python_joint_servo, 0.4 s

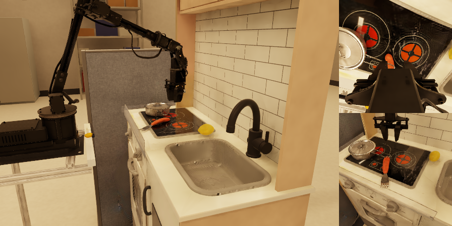R joints 8 22 2 3 66 -13, 355 48 87, -2 0 -100, 33 -94 -1, 27. Camera 74 -732 287, 30 91 -29, 95 -32 0
arm.servo_j([0.135, 0.377, 0.041, 0.046, 1.149, -0.236])
arm.gripper.move(0.027)

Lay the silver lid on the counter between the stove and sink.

arm.servo_j([0.310, 0.371, 0.053, 0.049, 1.136, -0.224])
arm.gripper.move(0.026)
